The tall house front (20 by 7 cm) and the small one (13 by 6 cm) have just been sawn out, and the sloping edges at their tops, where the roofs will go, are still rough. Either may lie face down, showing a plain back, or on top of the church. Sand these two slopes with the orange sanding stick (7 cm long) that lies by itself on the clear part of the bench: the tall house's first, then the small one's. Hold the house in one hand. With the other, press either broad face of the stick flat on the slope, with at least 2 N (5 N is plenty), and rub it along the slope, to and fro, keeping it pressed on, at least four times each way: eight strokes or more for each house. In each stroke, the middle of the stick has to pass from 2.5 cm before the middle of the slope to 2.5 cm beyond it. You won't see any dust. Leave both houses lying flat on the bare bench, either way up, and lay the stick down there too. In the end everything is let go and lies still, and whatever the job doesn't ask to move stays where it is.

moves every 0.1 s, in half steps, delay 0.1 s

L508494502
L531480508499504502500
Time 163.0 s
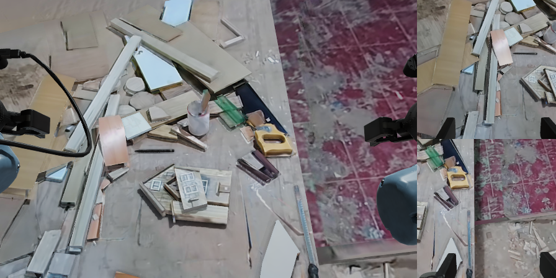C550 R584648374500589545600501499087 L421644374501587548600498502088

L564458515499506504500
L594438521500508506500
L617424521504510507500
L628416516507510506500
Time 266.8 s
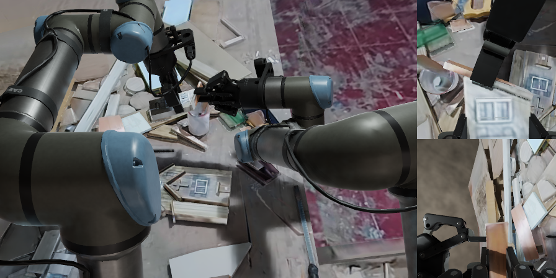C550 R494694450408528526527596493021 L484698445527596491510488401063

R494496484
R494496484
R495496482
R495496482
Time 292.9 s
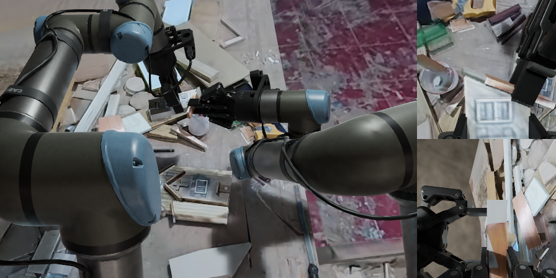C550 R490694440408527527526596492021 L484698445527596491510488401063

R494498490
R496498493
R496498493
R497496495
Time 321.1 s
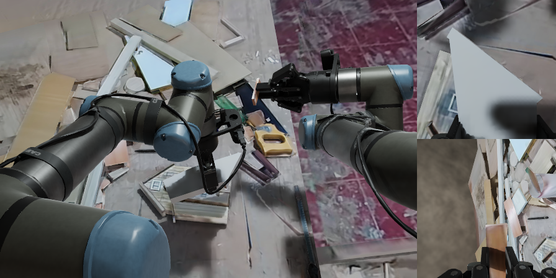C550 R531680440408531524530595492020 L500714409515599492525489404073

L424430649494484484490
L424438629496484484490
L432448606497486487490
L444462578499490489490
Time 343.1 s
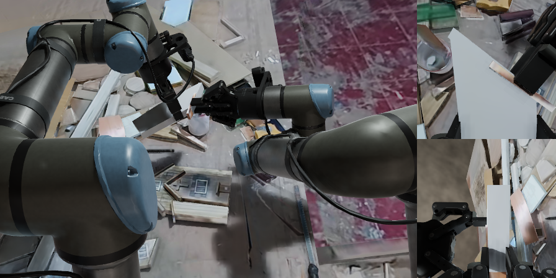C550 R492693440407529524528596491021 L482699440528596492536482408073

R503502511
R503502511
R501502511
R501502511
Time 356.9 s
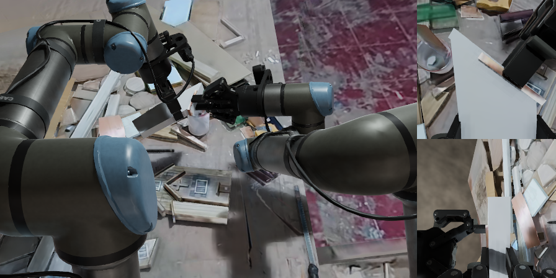C550 R493693443407528525527596491021 L482699440528596492536482408073

R503504513
R503504513
R503504511
R503504513
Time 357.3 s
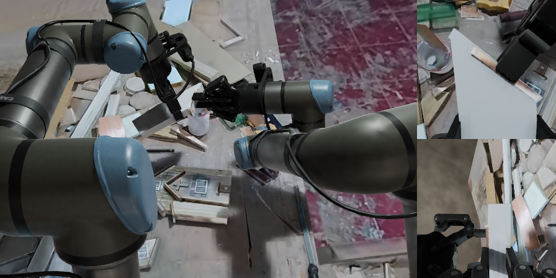C550 R493693445407528525527596491021 L482699440528596492536482408073

R503504511
R505504514
R503504513
R505504514
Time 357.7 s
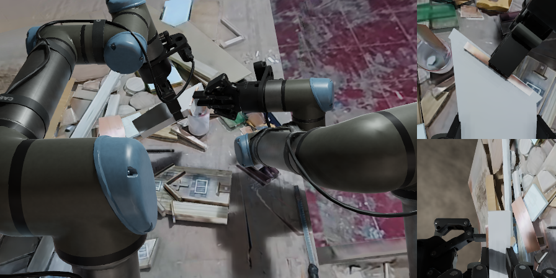C550 R494693447407528525527596491021 L482699440528596492536482408073

R503502513
R503502511
R503502511
R503504511
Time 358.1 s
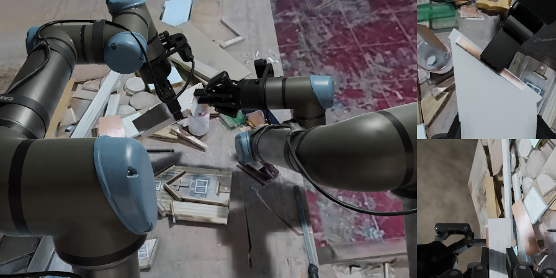C550 R494693449407528525527596491021 L482699440528596492536482408073

R503504513
R503504513
R503504511
R503504511
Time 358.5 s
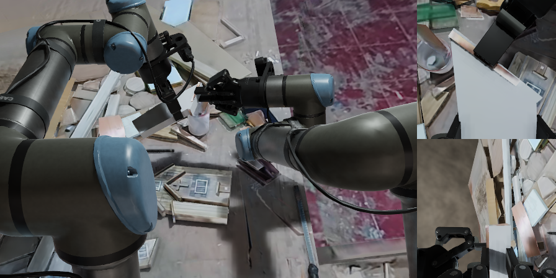C550 R494693450407528525527596491021 L482699440528596492536482408073

R504504509
R502504509
R502504507
R502504509
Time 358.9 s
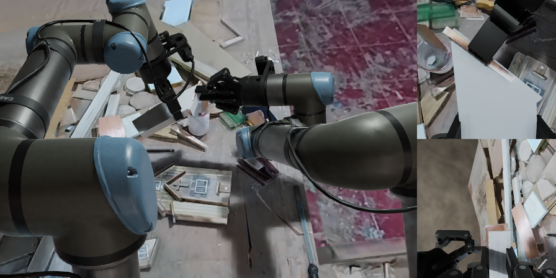C550 R495693452407528525527596491021 L482699440528596492536482408073

R502504507
R502502509
R502502507
R502504509
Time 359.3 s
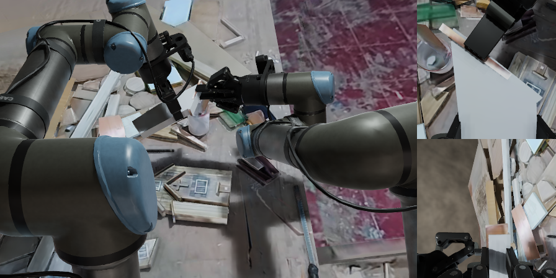C550 R495693453407528525527596491021 L482699440528596492536482408073

R502504507
R502504509
R502504507
R502504507
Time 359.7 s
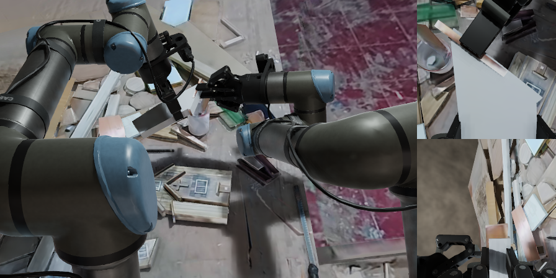C550 R495693454407528525527596491021 L482699440528596492536482408073

R501504504
R501504502
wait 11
R499502498
R498502493
R495502488
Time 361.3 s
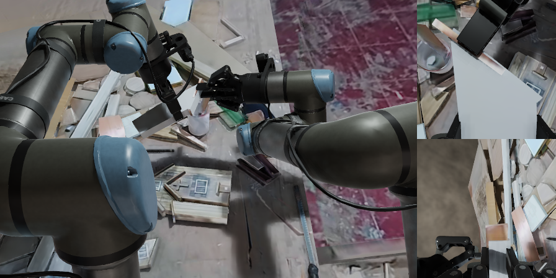C550 R495693454407528525527596491021 L482700440528596492536482408073

R493500486
R493498486
R493498486
R493498486
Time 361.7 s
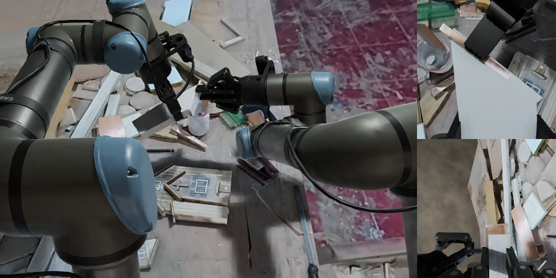C550 R495693452407528525527596491021 L482700440528596492536482408073

R493500486
R494500484
R494500484
R494500484
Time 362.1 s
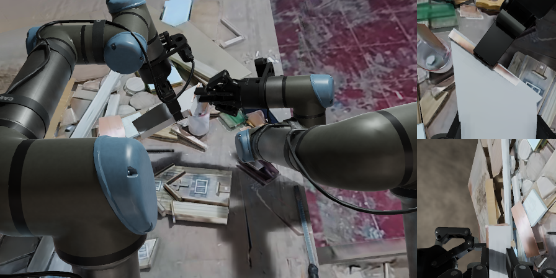C550 R494693449407528525527596491021 L482700440528596492536482408073

R493500486
R493500486
R493500486
R493498486
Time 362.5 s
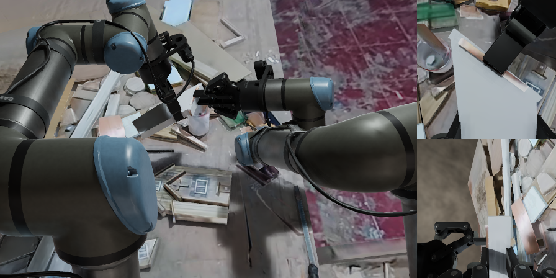C550 R494693447408528525527596491021 L482700440528596492536482408073

R493498486
R494500484
R494500484
R495500486
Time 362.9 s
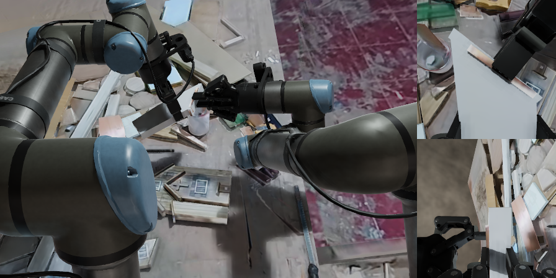C550 R493693444407528525527596491021 L482700440528596492536482408073

R495500488
R494500490
R494500490
R496500491
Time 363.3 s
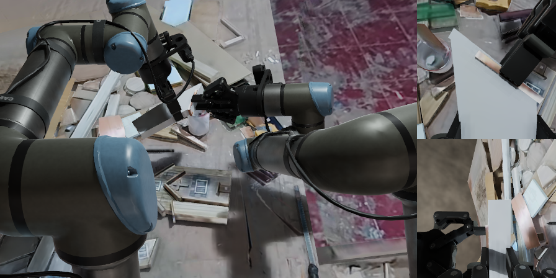C550 R493693443408528525527596491021 L482700440528596492536482408073

R496500491
R496500491
R496498493
R496498493
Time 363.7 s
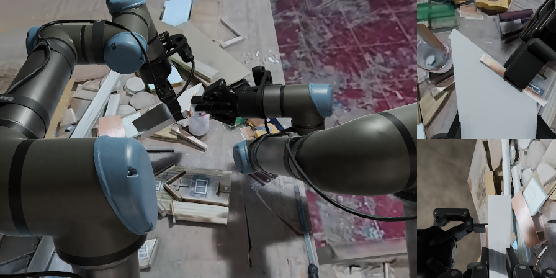C550 R492693442407528525527596491021 L482700440528596492536482408073

R496498493
R496500493
R496500493
R496500493
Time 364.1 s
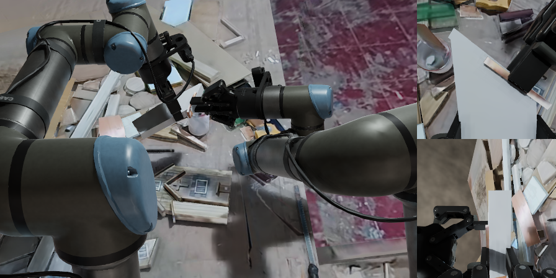C550 R492693441407528525527596491021 L482700440528596492536482408073

R496500491
R496500493
R496500493
R497500495
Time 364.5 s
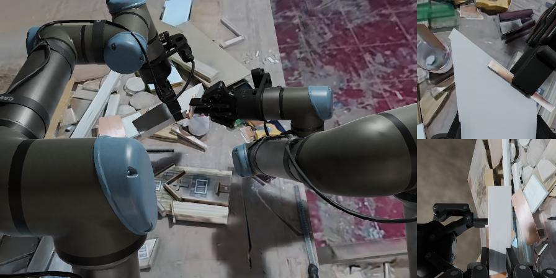C550 R492693440408528525527596491021 L482700440528596492536482408072

R497500495
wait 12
R499500502
R503502505
R504502507
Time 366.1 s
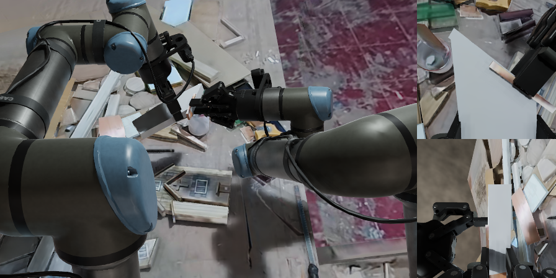C550 R492693440407528525527596491021 L482700440528596492536482408072

R504504509
R503504511
R503506513
R505504514
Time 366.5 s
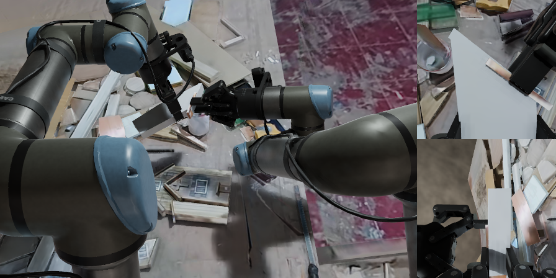C550 R492693441407528525527596491021 L482700440528596492535482408072

R503504511
R503504511
R503504511
R505504514
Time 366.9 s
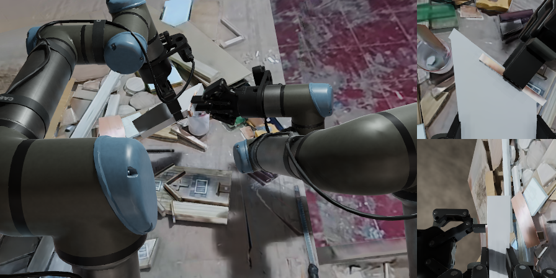C550 R493693443407528525527596491021 L482700440528596492535482408073

R503504513
R503502513
R503504511
R503504511
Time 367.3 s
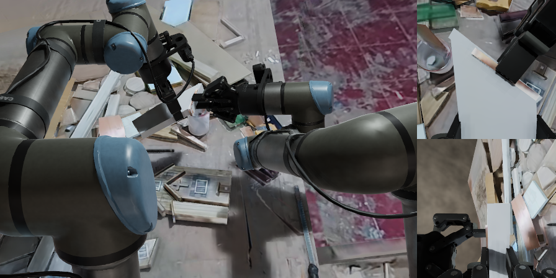C550 R493693445407528525527596491021 L482700440528596492536482408073

R503504511
R505504514
R505504514
R503504513
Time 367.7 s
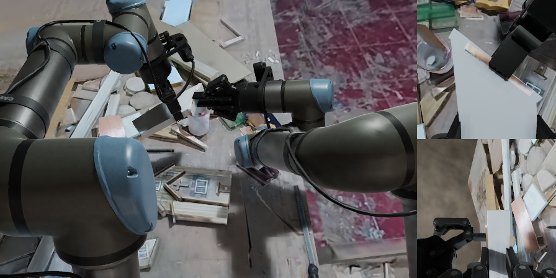C550 R494693447407528525527596491021 L482700440529596492536482408073

R503502511
R503504511
R503504511
R503504513
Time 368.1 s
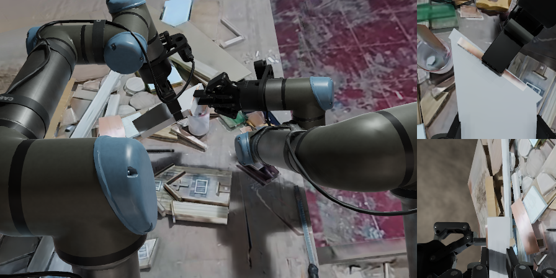C550 R494693448407528525527596491021 L482700440528596492536482408073

R503504513
R503504513
R503504511
R503504511
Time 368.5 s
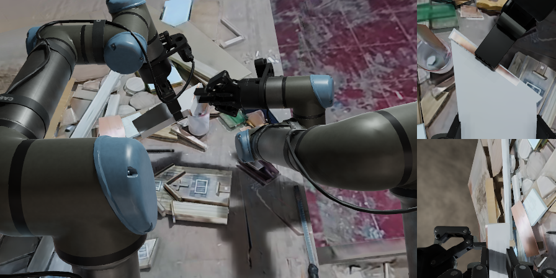C550 R494693450407528525527596491021 L482699440528596492536482408073

R504504509
R502504509
R502502509
R502502509
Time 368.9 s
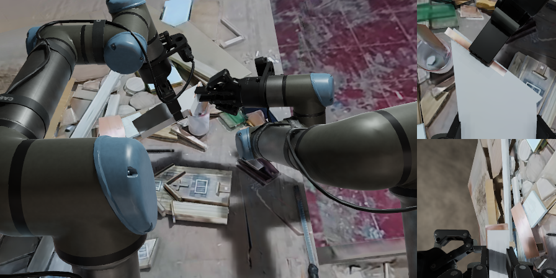C550 R495693451407528525527596491021 L482700440528596492536482408073

R502502509
R502504507
R502504507
R502504507
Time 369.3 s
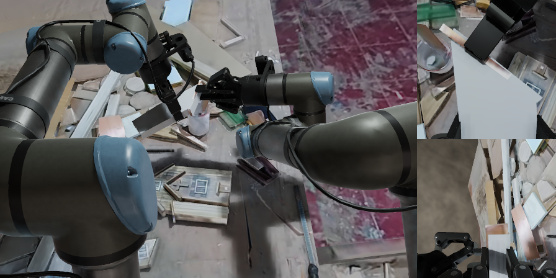C550 R495693452407528525527596491021 L482700440528596492536482408073

R502504509
R502504509
R502504507
R502504507
